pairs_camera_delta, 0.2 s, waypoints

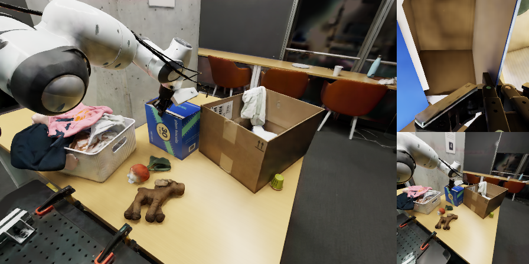R -173 -86 919, -35 65 67, -58 41 -70, 5. Camera 635, 5 -85 -53

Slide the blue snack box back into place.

position x=-3 y=+4 z=-3 rotation rx=-1.0 ry=-0.7 rz=+0.1 grip=-5
